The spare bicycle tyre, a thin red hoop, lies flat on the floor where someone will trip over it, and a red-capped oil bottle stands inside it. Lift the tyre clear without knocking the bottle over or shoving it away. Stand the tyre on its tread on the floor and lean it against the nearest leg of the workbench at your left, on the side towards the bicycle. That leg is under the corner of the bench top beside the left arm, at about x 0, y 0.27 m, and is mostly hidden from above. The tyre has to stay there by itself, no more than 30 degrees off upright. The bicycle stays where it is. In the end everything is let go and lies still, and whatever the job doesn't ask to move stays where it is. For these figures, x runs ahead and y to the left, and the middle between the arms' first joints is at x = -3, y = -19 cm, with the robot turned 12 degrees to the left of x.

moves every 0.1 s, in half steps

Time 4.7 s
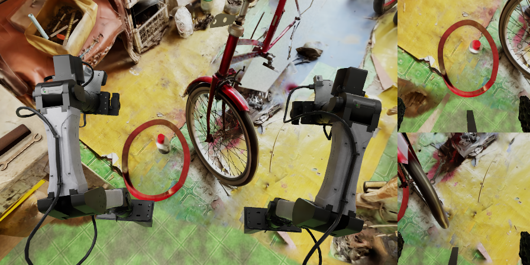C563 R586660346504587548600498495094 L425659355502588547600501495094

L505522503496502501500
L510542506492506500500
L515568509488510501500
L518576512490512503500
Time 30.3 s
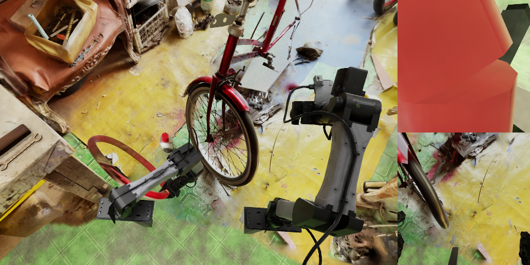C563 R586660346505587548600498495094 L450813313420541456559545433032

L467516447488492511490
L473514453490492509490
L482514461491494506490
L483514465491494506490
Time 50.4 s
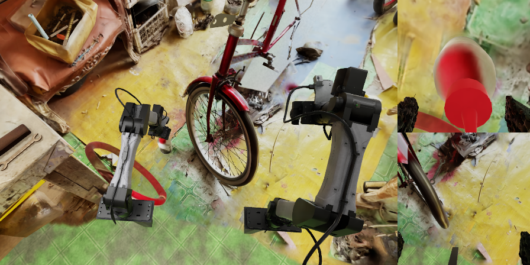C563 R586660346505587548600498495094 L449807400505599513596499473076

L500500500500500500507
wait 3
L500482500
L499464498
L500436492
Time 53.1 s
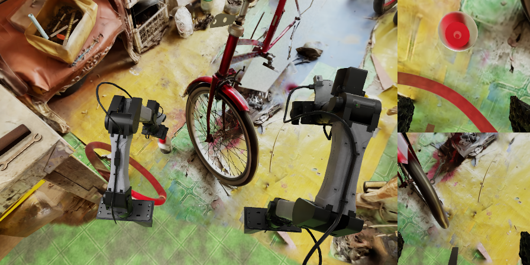C563 R586660346505587548600498495094 L448779388505599513596499472080

hold
hold
hold
hold
hold
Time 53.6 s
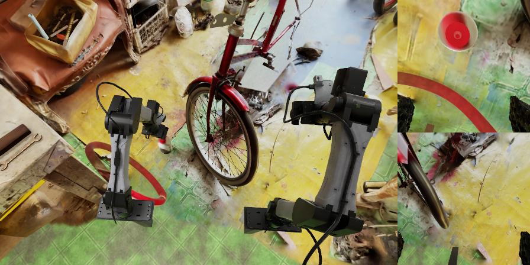C563 R586660346505587548600498495094 L448779388505599513596499472080

hold
hold
hold
hold
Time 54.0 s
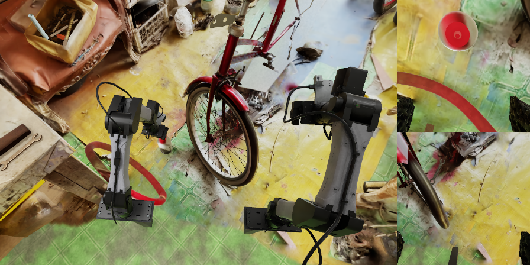C563 R586660346505587548600498495094 L448779388505599513596499473080

hold
hold
hold
hold
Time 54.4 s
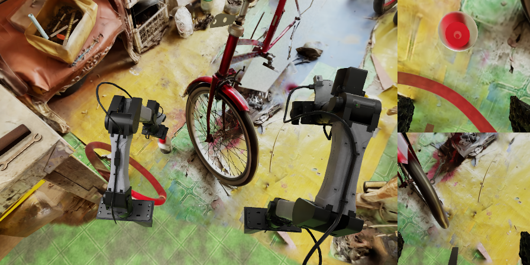C563 R586660346505587548600498495094 L448779388505599513596499473080

done
